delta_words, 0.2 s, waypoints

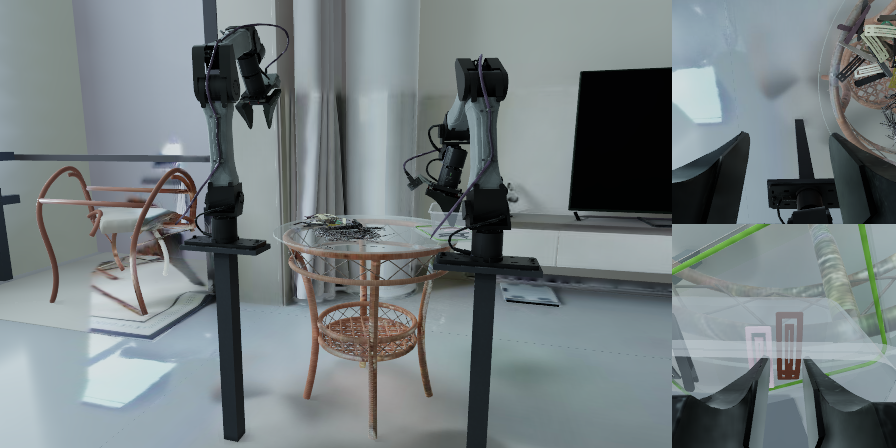R 320 217 1235, -23 97 3, 27 3 96, 25. L -229 -56 1385, 17 84 51, 94 1 -33, 59. Camera 252, 0 18 98, 100 0 0

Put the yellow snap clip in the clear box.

R left 2 up 57 away 3 tipaway 1 close 1 L right 0 open 1
